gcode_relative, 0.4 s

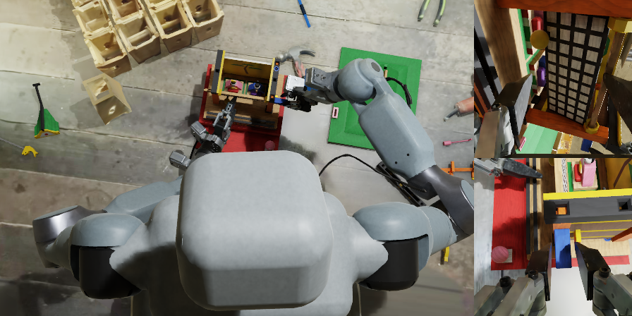R 401 -121 190, 11 51 -85, 98 -19 1, 23. L 403 12 145, 86 -42 -29, 30 -5 95, 65. Camera 13 18 1544, 17 -1 -99, -3 -100 0

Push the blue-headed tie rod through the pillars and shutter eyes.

T1 G91 G1 X-2.6 Y-5.6 Z6.3 A0.2 B-0.1 C-0.3 S62.2
T2 G91 G1 X-7.4 Y4.0 Z2.3 A0.0 B0.9 C0.4 S64.1
